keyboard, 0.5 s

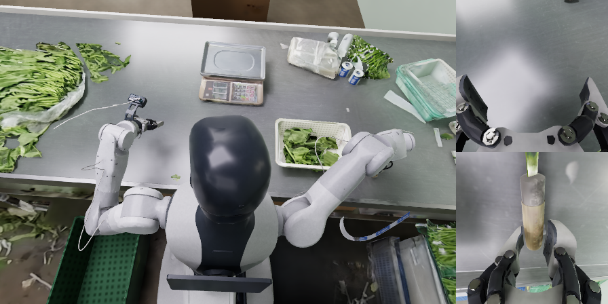R 695 1090 489, 15 99 4, 98 -15 13, 27. L -323 959 665, 25 59 76, 95 0 -31, 126. Camera 1117, 2 89 46, 100 -2 0

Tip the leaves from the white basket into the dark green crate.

R> d23 r61 s14 i4 e5 j1 z36
